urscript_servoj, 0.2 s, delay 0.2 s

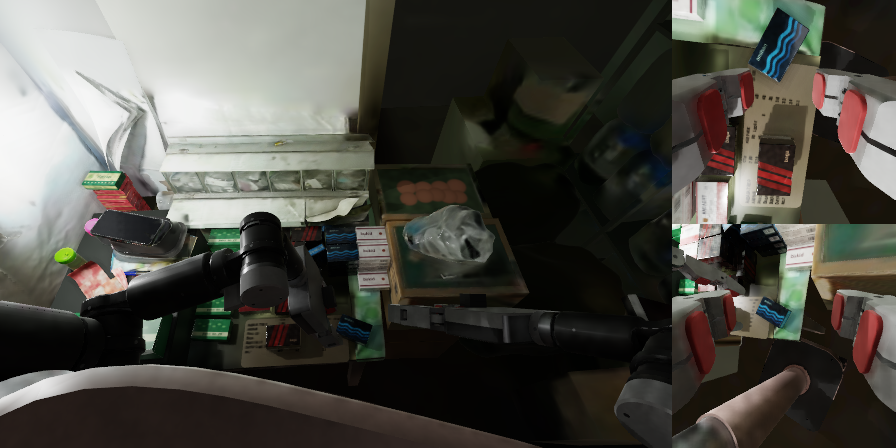R joints -96 97 -145 134 -3 -102 -147, 351 -102 209, 28 51 -82, 32 -85 -42, 106. L joints -104 -103 153 -88 -12 92 2, 323 76 89, 3 -25 -97, -94 -33 6, 69. Torso joints 210. Base. Head 12 54. Camera 79 17 878, 56 12 -82, 21 -98 0
servoj([-1.6677, 1.6971, -2.5222, 2.3399, -0.0552, -1.7746, -2.5586]) # right
rq_move(0) # right
servoj([-1.8132, -1.7958, 2.6688, -1.5304, -0.2040, 1.5994, 0.0382]) # left
rq_move(88) # left
set_torso([0.210])
set_base([0.000, 0.000, 0.0000])
set_head([0.2089, 0.9413])

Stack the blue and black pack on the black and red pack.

servoj([-1.9575, -1.8678, 2.6101, -1.2526, -0.3649, 1.4508, 0.5601]) # left
rq_move(80) # left
set_base([0.000, 0.000, -0.0005])
set_head([0.2078, 0.9408])
